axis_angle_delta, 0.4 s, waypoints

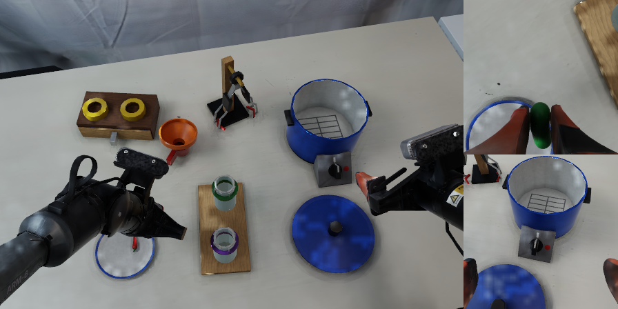R 236 -266 196, 76 11 -65, 14 -99 -1, 99. L 288 120 83, 30 -15 -94, -54 -84 -4, 14. Camera -9 39 743, 50 -11 -86, -21 -98 0

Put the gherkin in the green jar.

right position: 0.0 0.0 0.0; rotation: 0.94 0.14 0.31 0.1; gripper: 10.0
left position: 2.8 -8.5 3.9; rotation: -0.59 -0.77 -0.26 28.8; gripper: 1.1
